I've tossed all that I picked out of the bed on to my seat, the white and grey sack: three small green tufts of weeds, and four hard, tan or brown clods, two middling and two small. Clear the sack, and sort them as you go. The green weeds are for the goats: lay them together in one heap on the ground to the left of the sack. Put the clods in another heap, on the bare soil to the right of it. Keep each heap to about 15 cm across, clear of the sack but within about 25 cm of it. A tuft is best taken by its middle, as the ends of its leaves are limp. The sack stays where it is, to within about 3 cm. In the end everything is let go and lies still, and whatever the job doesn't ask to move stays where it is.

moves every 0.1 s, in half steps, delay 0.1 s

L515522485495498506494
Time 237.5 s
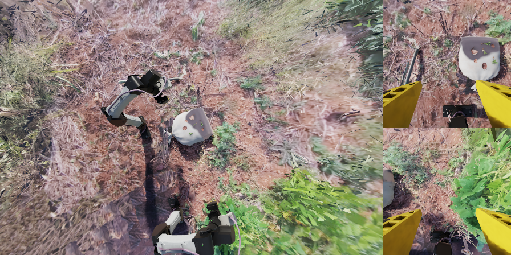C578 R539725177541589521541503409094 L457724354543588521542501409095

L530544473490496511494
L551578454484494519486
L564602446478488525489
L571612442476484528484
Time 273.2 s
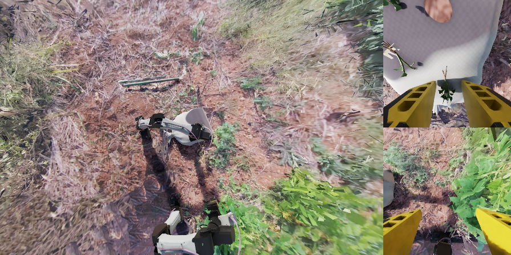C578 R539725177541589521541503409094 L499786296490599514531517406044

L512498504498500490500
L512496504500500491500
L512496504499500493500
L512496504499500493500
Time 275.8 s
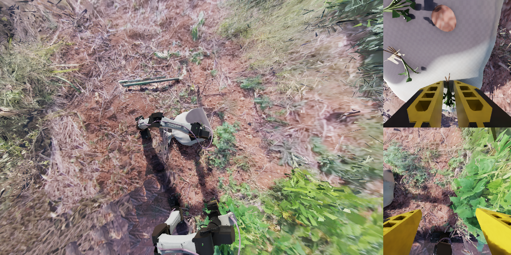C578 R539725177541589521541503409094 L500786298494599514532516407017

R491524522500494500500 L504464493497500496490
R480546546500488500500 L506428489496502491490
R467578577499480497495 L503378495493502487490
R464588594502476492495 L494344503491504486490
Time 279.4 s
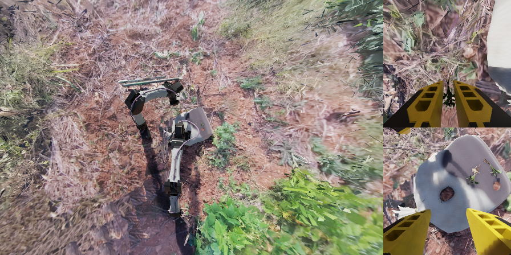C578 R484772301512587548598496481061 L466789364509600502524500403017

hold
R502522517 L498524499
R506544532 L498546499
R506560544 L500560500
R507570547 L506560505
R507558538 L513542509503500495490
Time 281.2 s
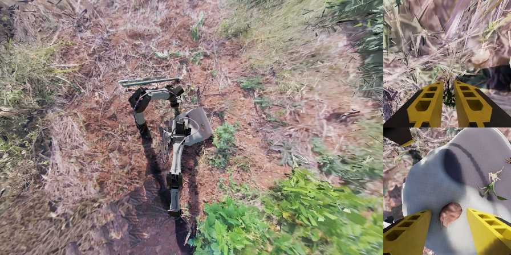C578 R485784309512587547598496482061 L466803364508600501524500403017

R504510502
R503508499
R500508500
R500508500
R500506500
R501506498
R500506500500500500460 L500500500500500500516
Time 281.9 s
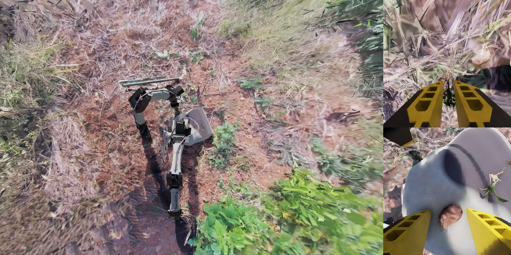C578 R485785309512587548598496482061 L466803364508600502524500403017

R500506500500500500460 L500500500500500500516
R496510495496500503460 L500500500498500499514
R497512489495500502466
R499512488495500502466
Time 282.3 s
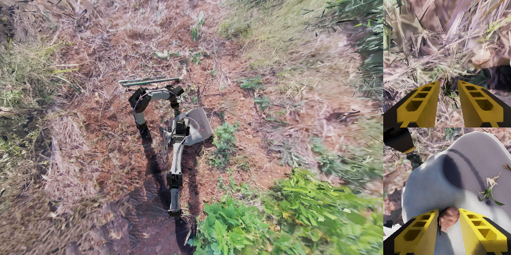C578 R485784310513586549598495482034 L466803364508600502524500403032

R499510488495500502466
R495480475495504502490 L502466496500496500500
R489448460495506502490 L503432495499492502500
R494412425495510502490 L507380495499486502500
R502378388494514503490 L513334498503480499500
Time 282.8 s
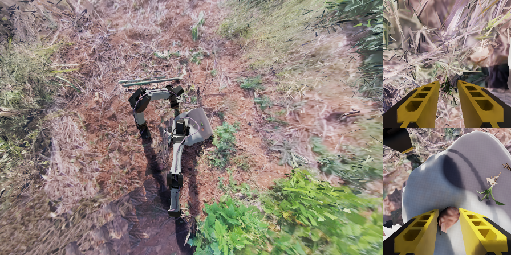C578 R485784309513586549598496481034 L465800363506600500526499403032

R520378353498516504490 L521312477503476499500
R540376349511518501490 L520316452500474504500
R556398349518518500490 L533352416494474511500
R569416362522520500490 L543384392493472514500
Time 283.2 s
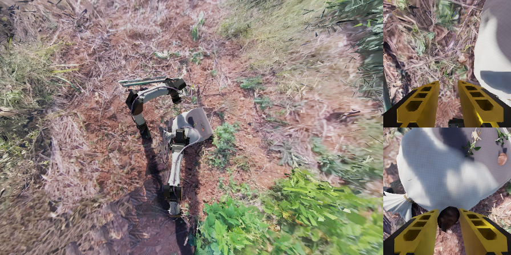C578 R488777281514592538597495476034 L475770361511599504535500406032

R569436371523520499490 L557430374491470518500
R564446373523516499490 L567468370493466519500
R557468377523514499490 L573496373493462519507
R556484380524512497490 L577504378496460516507
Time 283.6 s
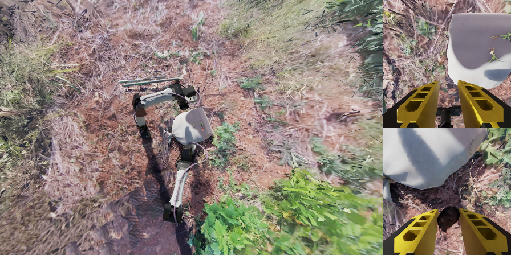C578 R498777259517591537594496466034 L487762343507600501541498409033

R547524405522510496490 L581512384498460512506
R538558432521508495490 L581522389502460510500
R525564473521506495490 L560540412502464510500
R518554500522504493490 L540552435502468510500
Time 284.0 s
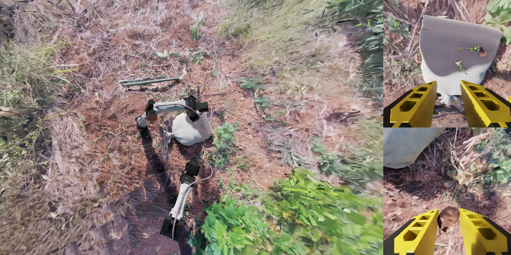C578 R504789238518592535591498458034 L503766323502600499553498415040

R517510529524502492490 L515534472503476508500
R516482535524502492490 L508510493504484502500
R516464531522502493490 L505492503504490497500
R513464523517502493490 L504486505505492496500
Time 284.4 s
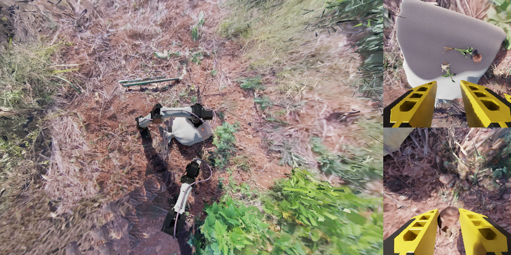C578 R505797238519590539590499457034 L506773316497600499561501421040

R511468514512502495490 L504486505505494496500
R508470511511502497490 L506486505505496496500
R507472508509502496490 L504486505
R505474507508502497490 L503490504
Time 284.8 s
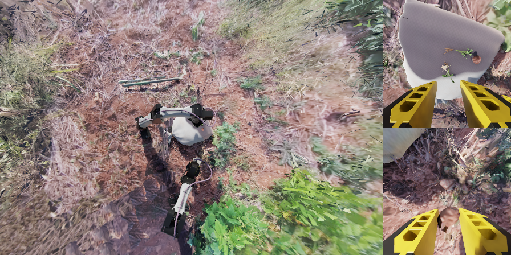C578 R505796239520589541590499457034 L507772316498600500562501422041

R503480506506500497490 L496496503
R503492504 L497498501
L497498501
L497498501
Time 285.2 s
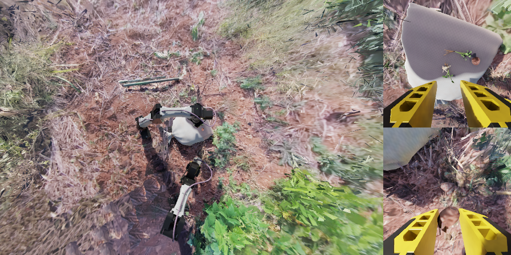C578 R506793240521587544590500457034 L507772317499600501563502422041

L496498500
L496498498
L496498498
L497498501
L497498501
hold
L496498498
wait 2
L500496500
L500496500
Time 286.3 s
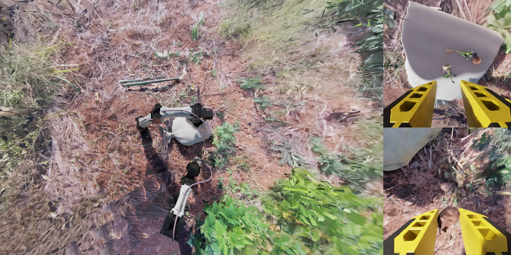C578 R506793240522587545590500457034 L507772317498600501563502422041

L500496500
L500496500
hold
hold
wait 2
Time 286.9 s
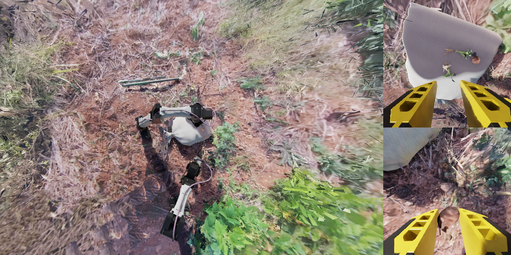C578 R506793240522587545590500457034 L507771317499600501563502422041

hold
R500524500 L500528500
R500546500 L500552500
R499562497 L503566499
R498566495 L513562500
R500548500 L522546500498500490500
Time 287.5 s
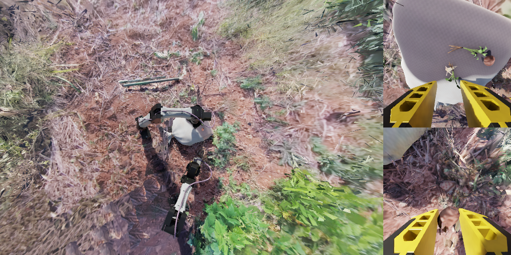C578 R506802239521588543590499457034 L503781317493600501563505422041

R503532506 L524530501499500488500
R503522506 L525520500499500488500
R503520504 L519518499498500490500
R500516500 L516510499499500493500
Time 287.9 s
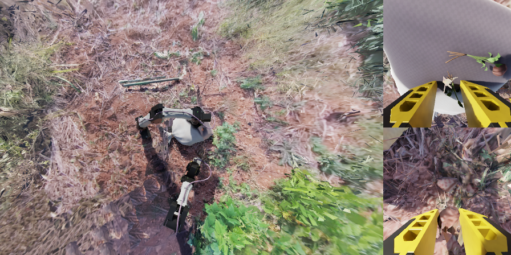C578 R506806240522587544590500457034 L504785317495600501563504422041

R499512497 L516510499499500493500
R497508496 L516510499498500495500
R497508494 L516510499498500495500
R497508494 L516510499
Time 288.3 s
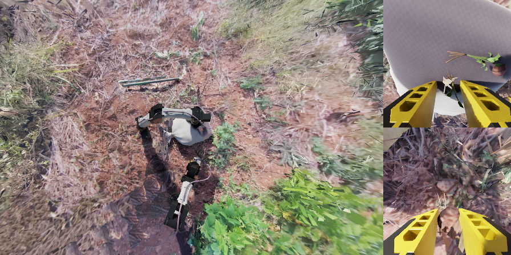C578 R506806240522586545590500457034 L504785317496600501563504422041

R497506494 L517510498498502495500
R499504497 L516508499
L513508498
L512508499
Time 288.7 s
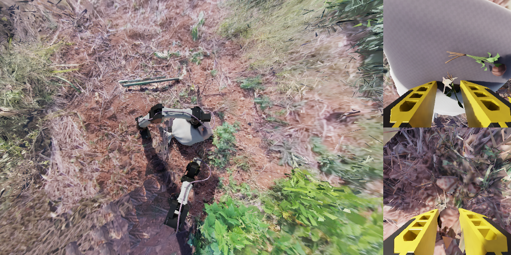C578 R506807240522587544590500457034 L504785317496600501563503422041

L510508498
L510508498
L509508500
L507508499
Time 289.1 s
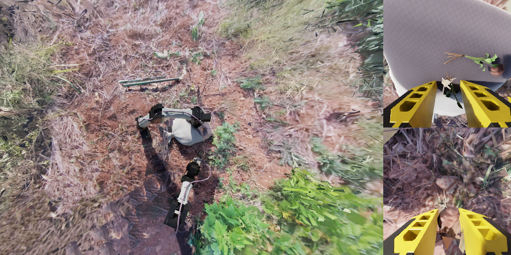C578 R506807240522587544590500457034 L505785317497600501562503422041

L506508501
L504508502
L502508501
L502508501
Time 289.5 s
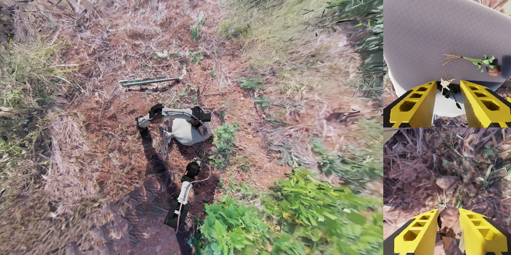C578 R506807240522587544590500457034 L506785317498600501562502422041

L502508501
L500508500
R500500500500500500516 L500506500502498501460
R500500500499500502516 L500506500502498501460
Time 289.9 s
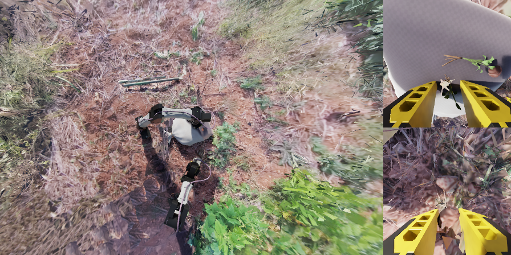C578 R506807240522587544590500457035 L506785317498600502562502422020

R500500500500500500515 L497506496499500502481
L488506496499500506500
L487506495499500506500
L487506495499500506500
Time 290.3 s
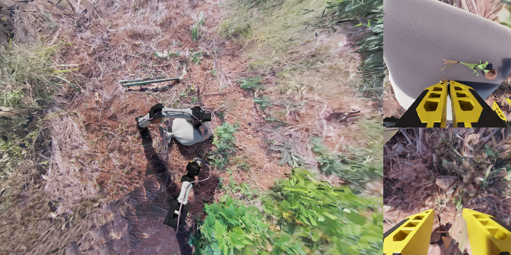C578 R506807240522587544590500457049 L507785317501600502562501422004

L486506497499500506497
R499470502501498503500 L488472498499502506497
R500440504503496504500 L488440498500506504497
R502400510504492505500 L486390502501512503497
R505366521510490503500 L476344508502518501497
R503356529509488505500 L436352545503522504497
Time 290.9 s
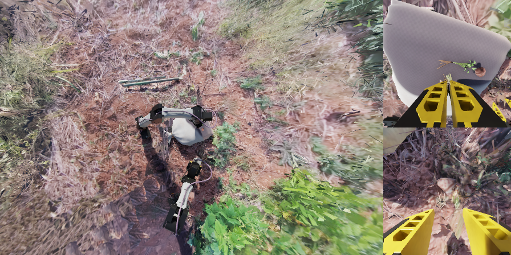C578 R507800240520587545591501458049 L511778317504600501560498420004

R498366526503486508500 L396388579502524510497
R498384535497486510500 L357440615502522517497
R499394545496486512500 L355452627504524509497
R506418571496484512500 L367452622504528497497
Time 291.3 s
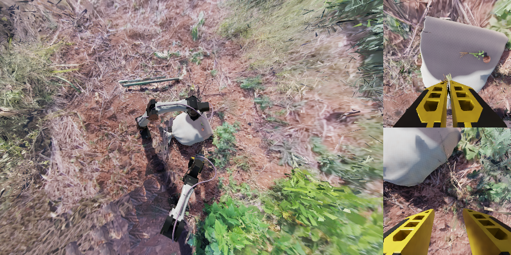C578 R510777249518583553593503463049 L500768330501600500555500416004

R511448587495484513500 L385452616506532489497
R514484600495484513500 L397462616505534487497
R515498605496486512500 L399474616506536489497
R516500612499486511494 L403502609506536489497
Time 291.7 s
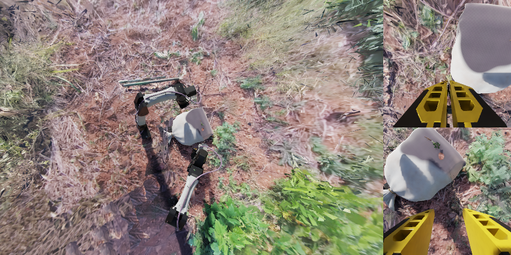C578 R515769268510583554595508470049 L479768354502600501547500412004

R516498621502486510494 L407522600506538489497
R516500617504484509495 L428556573506538489497
R511506609504484509500 L453578556506538488497
R503516590502486510500 L481576533507534486497
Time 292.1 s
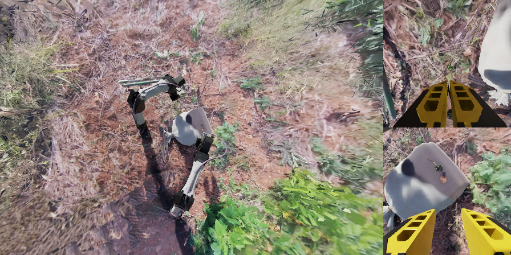C578 R521769287506582557596510475043 L465779368501600499539499408004

R499522576500488509500 L501562521508530484497
R488518541498490508500 L514526516508522484497
R481510515496492507500 L513502509506514489497
R476500499495494506500 L509484505504508493497
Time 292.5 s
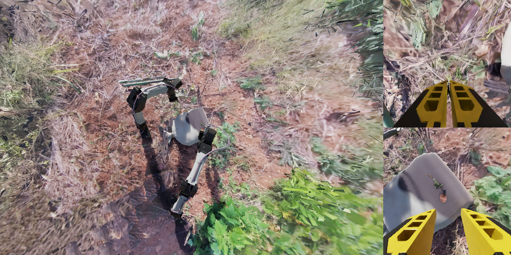C578 R524773299503581558597513478043 L463791371506600501526499404004

R478492502498494504500 L502480501502504496497
R481490506501494503500 L496480495
R482496504500494504500 L494480495
R482498504 L492482494
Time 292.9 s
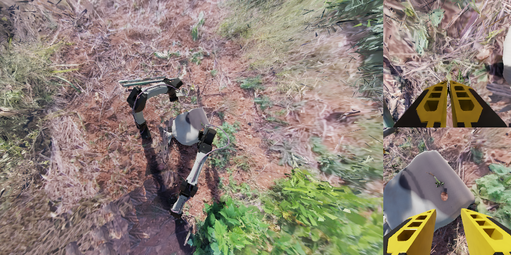C578 R523773298501582558597513479043 L465791372508600502524500403004

R489498503 L494480495
R495502502 L496482498
L500482500
L504484502
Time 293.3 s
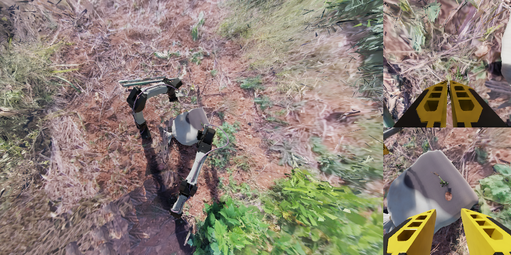C578 R521772299498582557597515481043 L463791371507600501524499403004

L504490505
L503496504
hold
hold
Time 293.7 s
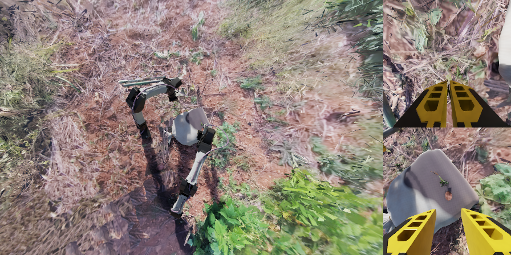C578 R521772299498582557597515481043 L464789371508600502524500403004

hold
R501524519 L502524501
R499550536 L502548501
R498568546 L502564501
R494572546499502497500 L497576496
R497550541 L499572497
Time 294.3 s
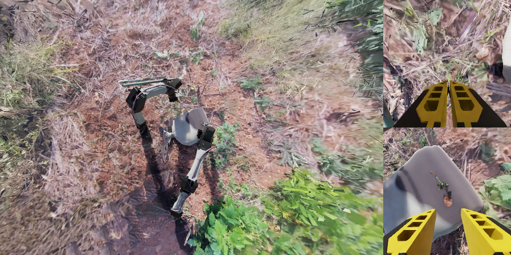C578 R521781303497583556597515482043 L464792371509600503524501403004

R503524538505504496500 L499566497
R508510529507504495500 L499554497
R503522515504504497500 L499548497
R503520504 L496542495
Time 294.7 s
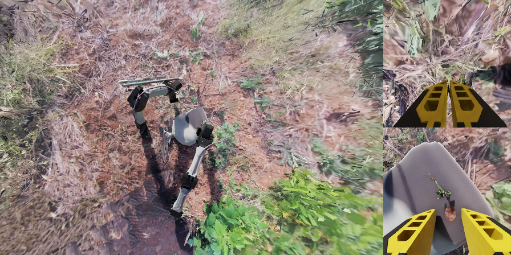C578 R520785308498582557598514483043 L465798372510599503524501403004

R501518503 L495536493495500504497
R501518498 L491534491495500504497
R501516498 L491532491495500506497
R501516498 L489532490495500506497
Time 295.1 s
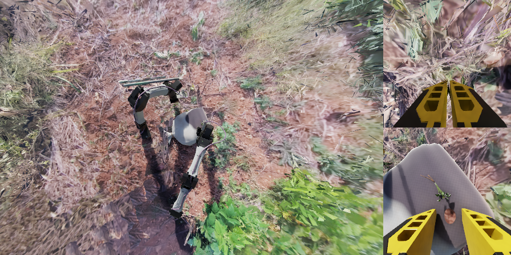C578 R521786308498581558598514483043 L465799372511599504524501403004

R501516498 L489530490495500506497
R501514498 L489526490495500506497
R501514498 L495516493
R501514498 L499506497
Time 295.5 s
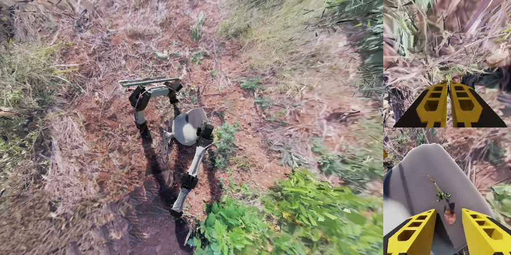C578 R521786308498581558597514483043 L464802371508600502524500403004

R501514498
R501514498
R501514498
R501514498
R501514498498504499460 L500500500500500500523
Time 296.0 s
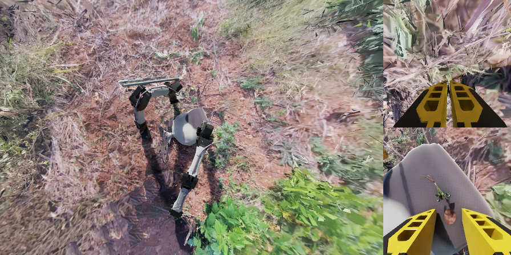C578 R521786308498581558597514483043 L464803371508600502524500403004

R501514498498504499460 L500500500500500500523
R488516498498500504477 L500500500500500500517
R485514494495500504481
R485514494495500504481
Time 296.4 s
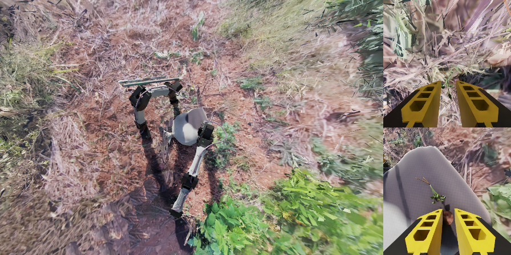C578 R523786309501581559597513481019 L464803371508600502524500403026

R485514494495500504481
R486482484495502502490 L501470498499510497500
R485452472495504502490 L505440496497520496500
R486404452494508499490 L509396491495534493500
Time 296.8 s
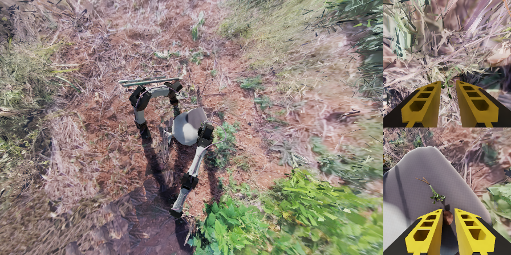C578 R522786308501581559597513481019 L463803370507600500521498402026

R487358434492510498490 L520356492496544487500
R495338405497514494490 L534336477496550482500
R507332382504516488490 L538340457494554486500
R512370351506518488490 L549372427489558490500
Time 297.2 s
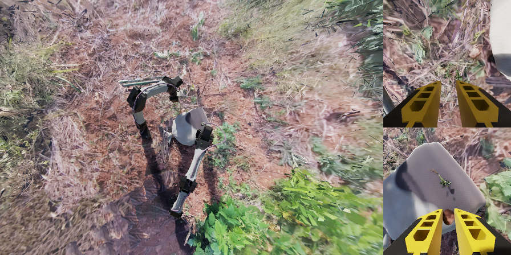C578 R517773296501585552597513477019 L469782371515599498501498400026

R518410345509518487490 L562398402488560494500
R530446347510518485490 L575428386486560493506
R535462356511518483490 L584450386486558493506
R531472363515516481490 L589478389485556494506
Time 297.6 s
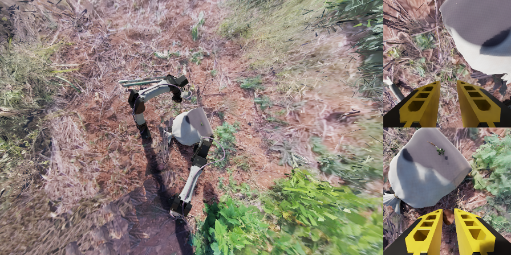C578 R515768271505587549595511471019 L481769359519598491474496403030

R527474365516514479490 L596492390485554494500
R527500379516514477490 L599496392489554492505
R529528391514514478490 L601494392489552490500
R530568425514512478490 L599496396490552488505
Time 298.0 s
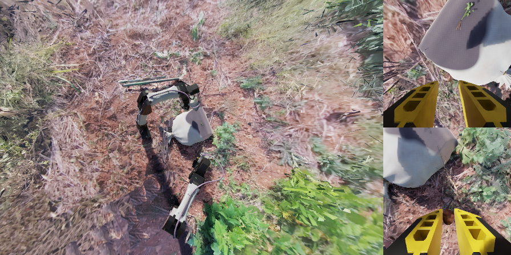C578 R515773246511587548593508464019 L497769342517597481448493415036

R531592453511512479490 L596498399488550489500
R534580486514510478490 L578508414489544492500
R541558508516510477490 L561512426489538494500
R547518522518508478490 L529508452492526498500
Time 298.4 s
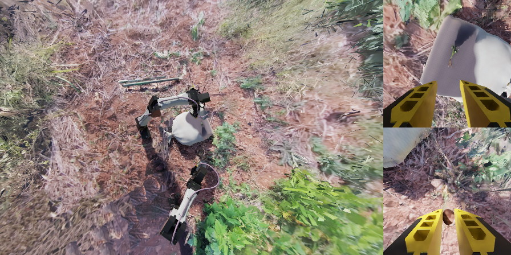C578 R513792233515588545591505460019 L514771328518595474429494430040

R543488525517508480490 L510498472494516499500
R540470523515506483490 L497490485496508498500
R534470518514506487490 L498486490496506498500
R528476510510506489490 L500486491496504498500
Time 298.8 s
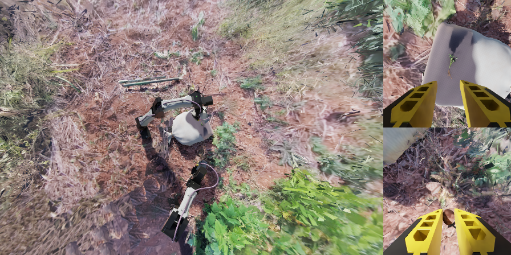C578 R515796236519585549591503459019 L516773324515594471424492436040

R526478507507506490490 L500488491
R521480504506504492490 L501492494
R514484503503502495490 L498498495
R510486503
